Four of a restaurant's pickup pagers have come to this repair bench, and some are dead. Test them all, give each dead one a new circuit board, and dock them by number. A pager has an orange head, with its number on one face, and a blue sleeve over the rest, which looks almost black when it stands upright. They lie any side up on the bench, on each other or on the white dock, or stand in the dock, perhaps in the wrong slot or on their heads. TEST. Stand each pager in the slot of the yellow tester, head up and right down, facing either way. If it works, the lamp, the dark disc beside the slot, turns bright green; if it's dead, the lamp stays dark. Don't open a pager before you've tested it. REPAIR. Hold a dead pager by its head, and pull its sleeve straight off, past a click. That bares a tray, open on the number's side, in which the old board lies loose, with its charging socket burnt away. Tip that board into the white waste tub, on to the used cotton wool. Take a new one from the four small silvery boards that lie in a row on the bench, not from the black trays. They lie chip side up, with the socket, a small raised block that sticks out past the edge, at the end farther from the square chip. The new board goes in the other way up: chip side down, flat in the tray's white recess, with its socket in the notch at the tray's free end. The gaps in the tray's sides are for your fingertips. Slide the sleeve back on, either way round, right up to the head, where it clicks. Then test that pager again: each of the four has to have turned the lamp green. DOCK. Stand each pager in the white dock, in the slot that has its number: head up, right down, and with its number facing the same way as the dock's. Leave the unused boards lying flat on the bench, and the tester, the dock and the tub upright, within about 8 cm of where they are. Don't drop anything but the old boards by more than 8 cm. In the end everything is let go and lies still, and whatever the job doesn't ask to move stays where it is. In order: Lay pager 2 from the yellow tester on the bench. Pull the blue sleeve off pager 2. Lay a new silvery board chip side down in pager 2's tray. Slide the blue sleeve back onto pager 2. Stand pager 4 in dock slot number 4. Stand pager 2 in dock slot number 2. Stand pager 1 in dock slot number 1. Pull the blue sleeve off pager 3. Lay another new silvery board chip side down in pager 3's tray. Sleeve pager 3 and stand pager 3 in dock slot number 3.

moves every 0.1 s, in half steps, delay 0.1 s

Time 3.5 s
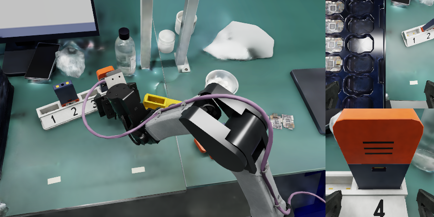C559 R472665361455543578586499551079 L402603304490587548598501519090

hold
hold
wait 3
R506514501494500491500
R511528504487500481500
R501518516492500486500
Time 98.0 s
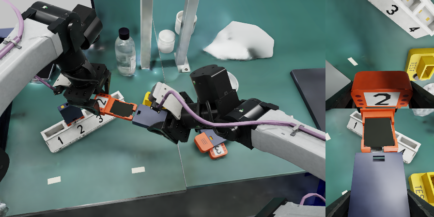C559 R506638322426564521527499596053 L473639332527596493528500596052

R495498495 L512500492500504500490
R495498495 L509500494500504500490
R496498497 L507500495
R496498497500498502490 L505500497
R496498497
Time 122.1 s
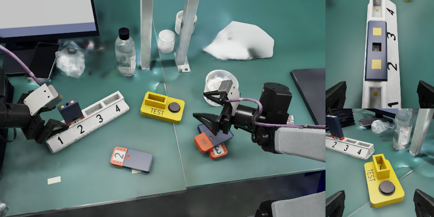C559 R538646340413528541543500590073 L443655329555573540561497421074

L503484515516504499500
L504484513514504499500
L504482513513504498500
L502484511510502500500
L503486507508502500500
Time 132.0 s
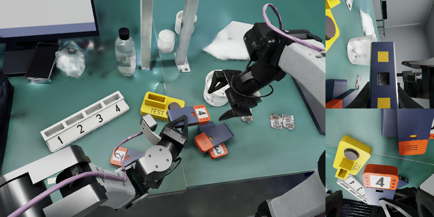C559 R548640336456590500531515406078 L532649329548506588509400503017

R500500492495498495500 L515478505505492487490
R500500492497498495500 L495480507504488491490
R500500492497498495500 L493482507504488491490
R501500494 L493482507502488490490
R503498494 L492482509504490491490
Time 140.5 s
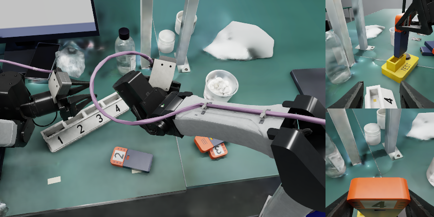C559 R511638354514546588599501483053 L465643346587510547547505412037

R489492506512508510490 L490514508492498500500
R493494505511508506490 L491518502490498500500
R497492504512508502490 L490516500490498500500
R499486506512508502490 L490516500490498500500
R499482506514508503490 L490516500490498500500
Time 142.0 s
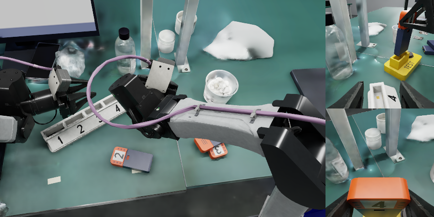C559 R509638354516541590598505480053 L464645348587512548548501412037

hold
hold
R502502498
R502500498500502500490
R504502499
R504504499
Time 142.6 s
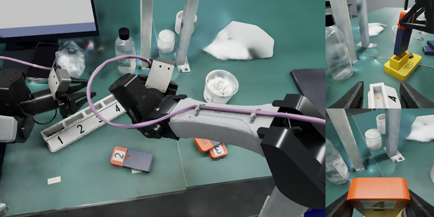C559 R509638354516541590598506480053 L464644348587512548548501412037

R504506499
R504510499
R504514499498502498490
R504520499497502495490
R502526498495502493490
R502530498496502491490
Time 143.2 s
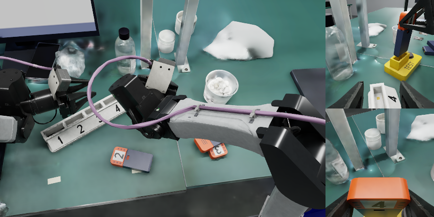C559 R509639354517541590598506479053 L464644348587512548548501412037

R502532498496502491490
R502530498496500491490
R504534499494500489490
R505544497492500488490
R503552496490500486490
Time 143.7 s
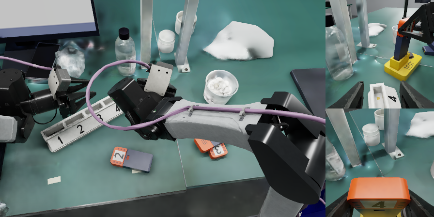C559 R509643355518542589598503479053 L464644348587512548548501412037

R505556497489498484490
R502542500492498486490
R502528502494496489490
R502514502495496493490
R501504504499496496490
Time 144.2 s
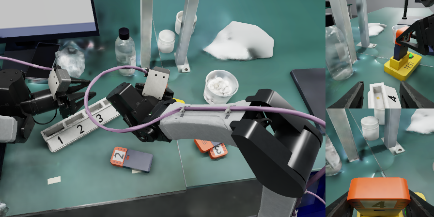C559 R509648355519543588598500479053 L464645348587512548548501412037

R504506503
R504506501498498498490
R504504501
R504504501
R504504501
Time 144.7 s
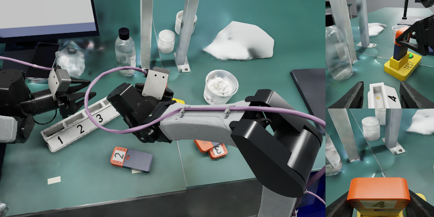C559 R509648355519542589598500479053 L464645348587512548548501412037

R502504500
R502504500
R502504500
R502504500
R502504500
R502504500
R502504500
hold
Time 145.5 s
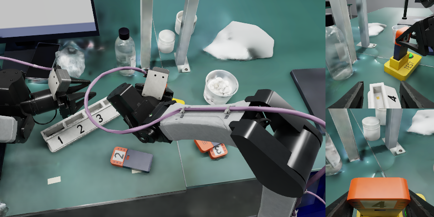C559 R509649355519542589598499480053 L464645348587512548548501412037

hold
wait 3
R500502500 L490514500493494507500
R498502500498500502490 L478530498485488514500
R496492501497500504490 L463540489473482523500
R493482503499500506490 L450542483467478533500
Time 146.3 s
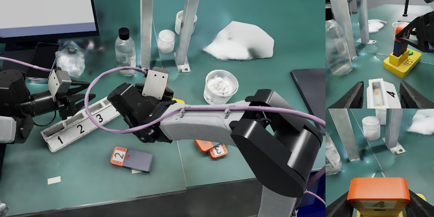C559 R509649355518542589598499480053 L463647347586516549549499413037

R493464505502500509490 L445532478467480536500
R493448505506500511490 L446528474468482539500
R495428503509500516490 L448522476468486539500
R495412503512502521490 L448512482472490540500
R495404503516502523490 L453490499484492532500
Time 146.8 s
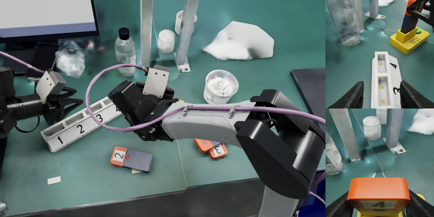C559 R509646355517544588598501481053 L454649343575540553559496419037

R495406503516502523490 L460478509494492523500
R485418503514496521490 L473478511500494512500
R475428501511490518490 L483478513503496505500
R427436499506460513490 L492480513
R383440496500430510490 L493480513
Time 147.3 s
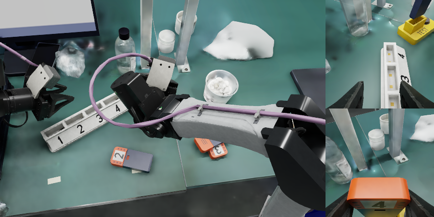C559 R507636355510542590599508486053 L448647344569549553561499421037

R343432491511398506490 L496480511
R322424485524378504490 L496482511
R326428482538378503490 L496482511
R339428482548386505490 L496482511
R377458493540420505490 L496484509
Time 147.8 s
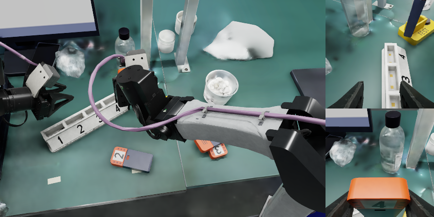C559 R485634353461542582591505541053 L448646344569548554562500421037

R411500500524448502490 L497490506
R449522501510476502490 L498496502
R473518505501492506490
R482500509502498511490
R486496510502498513490
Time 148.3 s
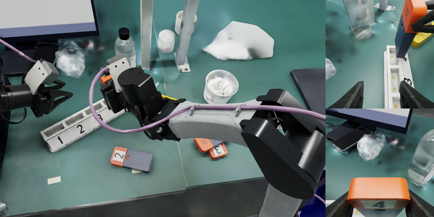C559 R476641353443541572578498563053 L448644345568548555562501422037

R486500510502498511490
R486502508502498511490
R485496505504498511490
R485488505504498511490
R483480505506498513490
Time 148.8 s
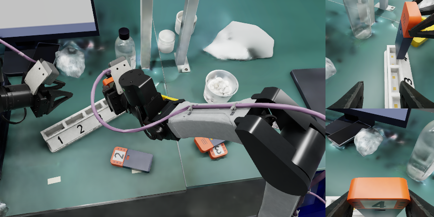C559 R477644353444543571578498563053 L448644345568549555562501422037

R483476505506498513490
R483476505506498513490
R483476505506498513490
R483480505506500511490
R487482504504500511490
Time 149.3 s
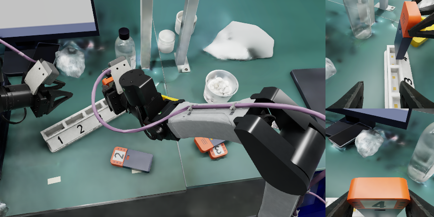C559 R476643354443541571578499563053 L448644345568548555562501422037

R489486502503500507490
R492488500
R494490501
R496492501
R496494501
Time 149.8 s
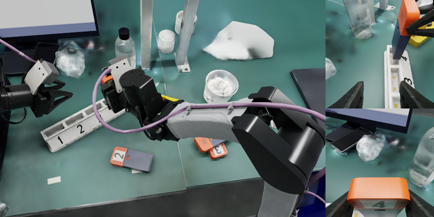C559 R475643354442539572578500563053 L448644345568548555562501422037

R496494501
R496496501
hold
hold
R502504500
R502504498
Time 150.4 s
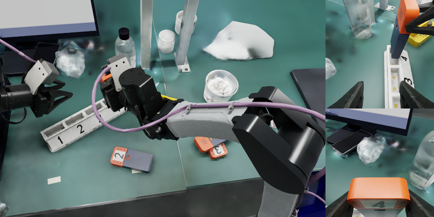C559 R475642354442538572578500563053 L448644345568548555562501422037

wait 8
R500504498
R500504498498500502490
R498508500
R498512500
R498518500496500499490
R498524500
R498526500496500497490
R500526500
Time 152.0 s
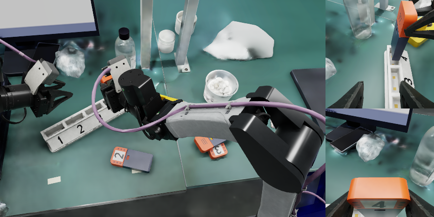C559 R475644354442539572578501562053 L448644345568548555562501422037

R500524500496500497490
R500524498
R500530498497500495490
R500538498495500495490
R503552496494498491490
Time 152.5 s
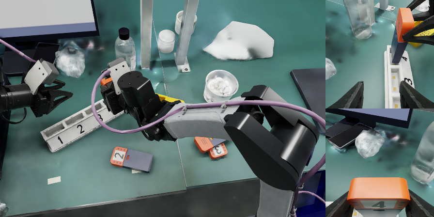C559 R474647355443541571578501562053 L448644345568548555562501422037

R505562497492498488490
R505560497490498488490
R503552496492498488490
R498528498496498491490
R496514499497498493490
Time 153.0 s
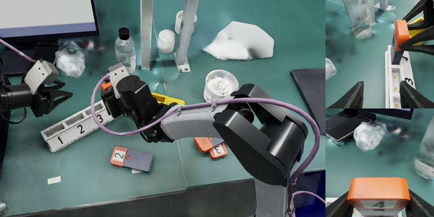C559 R474652355443543570578501563053 L448644345568548555562501422037

R496508501
R497506504
R498506502
R498506502
R496506499
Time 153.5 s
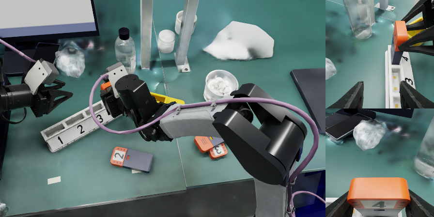C559 R474652355444545570578500563053 L448644345568548555562501422037

R496506499
R498506500
R498506502
R498504502
R498504500
R498504498
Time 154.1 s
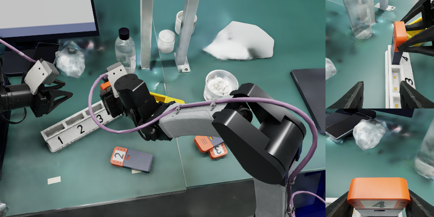C559 R473653355444545570578500563053 L448644345568548555562501422037

R500504498
hold
hold
R500504498
R500504498
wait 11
R500502498500500500515 L500500500500500500540
R500502498500500500515 L500502500500500500540
R508508491495500495513 L506510489476488489522
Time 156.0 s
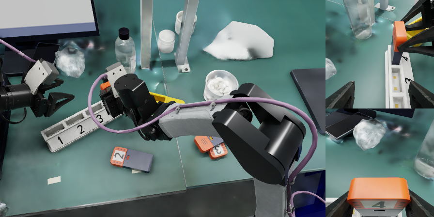C559 R473653355444545569578499563060 L448644345568548555562501422066

R515512485492502490500 L514518478453476479500
R529508467487498483500 L526528460417456466500
R540500450482494478500 L533536445390440457500
R548470438486474487500 L545538435378432455500
R547436434492454500500 L545540435374428456500
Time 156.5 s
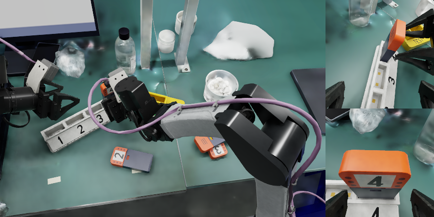C559 R477657351448555565576497564067 L451646341567555550573467440077

R568426440497440514500 L542540437375422462500
R592432452502432521500 L542540439378420467500
R614446458508436524500 L543542435379416473500
R614448456513436527500 L543544435380414479500
R606444455522440533500 L541546434380410488500
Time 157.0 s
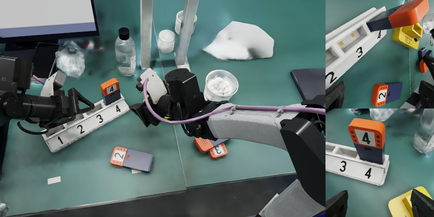C559 R498651344429554545555504583067 L461650331563570533571431510077

R606440457528444536500 L541552434381406494500
R606442457536452537500 L539566432382402502500
R606446457540458536500 L538580428380400510500
R602460466533476529500 L540590428387400517500
R600472476525494521500 L540590430396402523500
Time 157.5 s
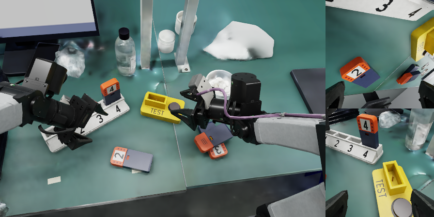C559 R525648342414536535538502592067 L471656323555582515544456579077

R574480485514504513500 L540586436420430524500
R551486489505510505500 L539580442443456522500
R520484492504504503500 L523566451462482517500
R506484489 L512552457477498514500
R504488489 L499538471484500511500
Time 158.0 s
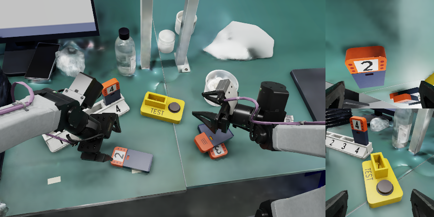C559 R538647341414529542543499590067 L481666315547588500520489597077

R502488488 L494532477488500512500
R502488488 L492532476486500512500
R502490488 L492532476486500512500
R502492490 L492532476486500512500
R500498492 L492532476486500512500
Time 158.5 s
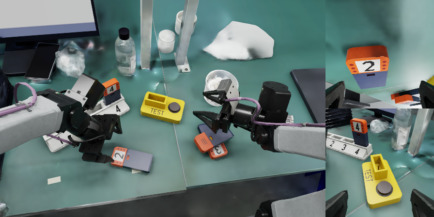C559 R538646341414528542543498590067 L482666314547588499520490597077

R499502494 L492528478488498510500
L491518482491498506500
L494508489495498505500
L496506491
L497504493
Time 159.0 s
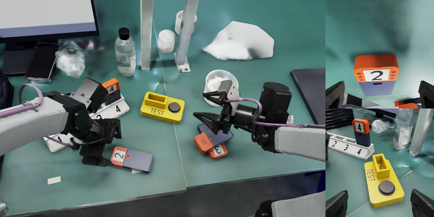C559 R538646340413528541543499590067 L481669312543590495520495598077

L499504496
L498504498
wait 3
L504504499498500498500
L508506500
L513514498
L518520499496500497500
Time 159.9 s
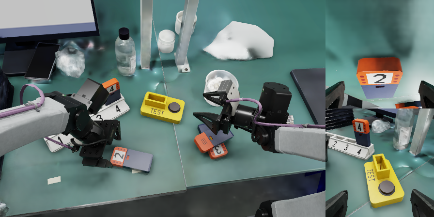C559 R538646340413528541543499590067 L481671311542591494520497598077

L520526502
L520528504498500498500
L518520503498500498500
L514514501
L512504502
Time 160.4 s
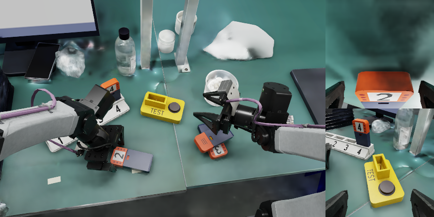C559 R538646340413528541543499590067 L483676310541591491520501598077

L509500504
L507498503
L506498503
L506498503
L506498501
L506498501
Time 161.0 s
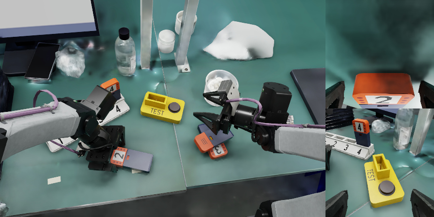C559 R538646340413528541543499590067 L484677310541591491520500598077

L504498501
L504498501
hold
hold
hold
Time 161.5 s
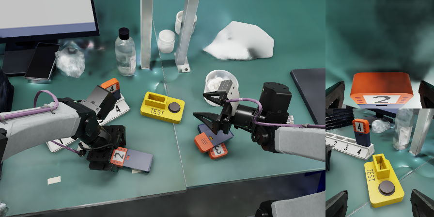C559 R538646340413528541543499590067 L484677311542590492520500598077

hold
hold
L498500500500500500460
L498502502500500502460
L498502502500500502460
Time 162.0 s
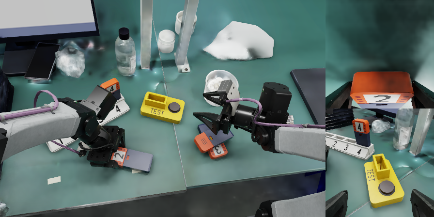C559 R538646340413528541543499590067 L484677310542590491520500598056

L498502502500500502460
L490496498499500504460
L485490495499500508460
L462470509518514524490
L438450525538526538490
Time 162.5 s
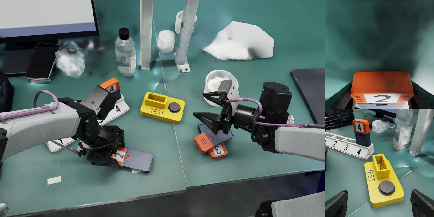C559 R538646340413528541543499590067 L484677310542590491520500598052

L417416554572544558490
L405388582598556573490
L405368594609560581490
L405362592608556587490
L404362590604546595490
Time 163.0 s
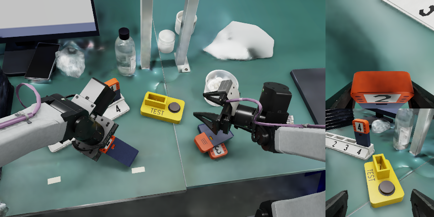C559 R538646340413528541543499590067 L471661319510595529555471578052

L403356592604536599490
L404350590599520602490
L405342586597506602490
L400348577587486600490
L396354564580472596490
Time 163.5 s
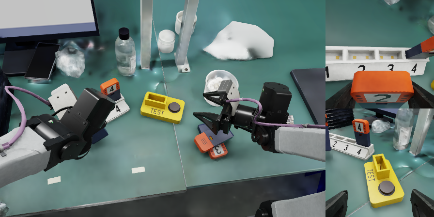C559 R538646340413528541543499590067 L457645330473565571585481550052

L411386552559466574490
L427424541541466552490
L456466526522474524490
L477492516511484504490
L488494510511488496490
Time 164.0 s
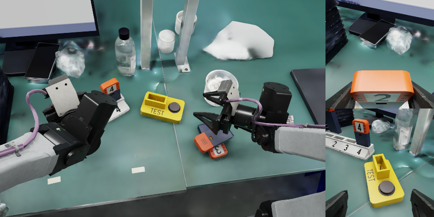C559 R538646340413528541543499590067 L449640335451541577584498554052

L493494507511490494490
L495498505509490496490
L497500504507492495490
L495496503506494499490
L493488505508494501490
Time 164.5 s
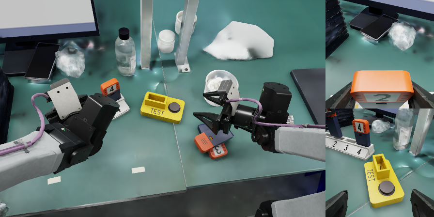C559 R538646340413528541543499590067 L448644335450543575582497556052

L493482507510494502490
L491480506510494502490
L491480506510494502490
L491478506510494500490
L491478506510494500490
L493478507510494502490
L495480505510494502490
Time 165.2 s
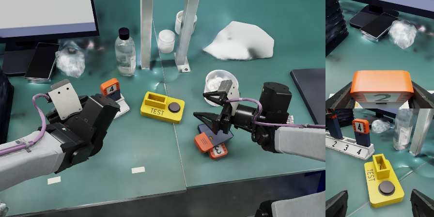C559 R538646340413528541543499590067 L449645335450544575582497557052

L495482503508496501490
L495484503506496501490
L498488502
L500490502
L500492502
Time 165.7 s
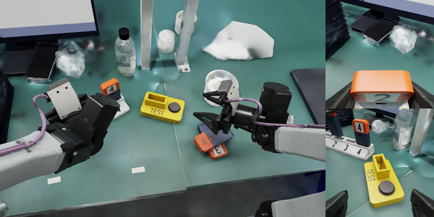C559 R538646340413528541543499590067 L448643336448541575581496558052

L502494502
L502494502
L502494502
L502494502
L502494502
L502496500
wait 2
